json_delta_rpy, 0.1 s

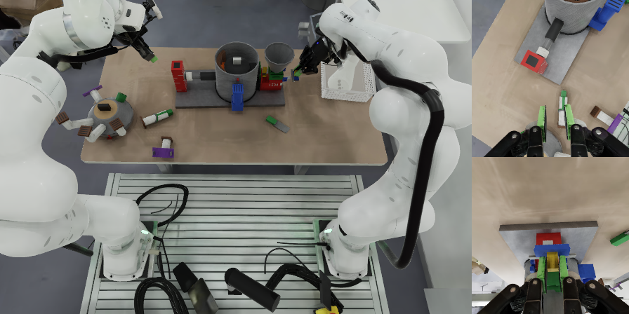R 615 -245 111, -3 50 -86, -100 -7 0, 14. L 504 287 302, 22 -29 -93, -84 -55 -3, 22. Camera -192 25 1009, 43 -2 -91, 0 -100 2

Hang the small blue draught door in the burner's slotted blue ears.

{"right": {"position": {"x": -1.4, "y": 6.2, "z": 0.6}, "grip": 0.00}, "left": {"grip": 0.26}}
